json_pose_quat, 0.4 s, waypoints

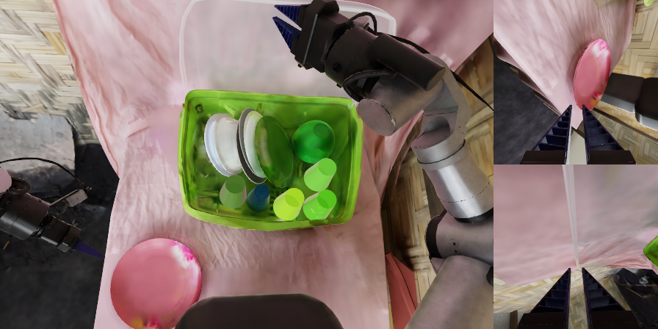R 637 -114 482, 83 48 -28, -33 3 -94, 21. L 265 291 73, -32 -69 -64, -29 -58 76, 19. Camera 149 14 945, 37 -11 -92, -4 -99 10
{"right": {"position": [0.637, -0.114, 0.482], "rotation": [0.548, -0.651, 0.465, -0.246], "gripper": 0.021}, "left": {"position": [0.265, 0.291, 0.073], "rotation": [0.413, 0.883, -0.205, -0.087], "gripper": 0.019}}

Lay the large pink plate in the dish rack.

{"right": {"position": [0.637, -0.114, 0.481]}, "left": {"position": [0.242, 0.246, 0.026], "rotation": [0.417, 0.880, -0.209, -0.089]}}
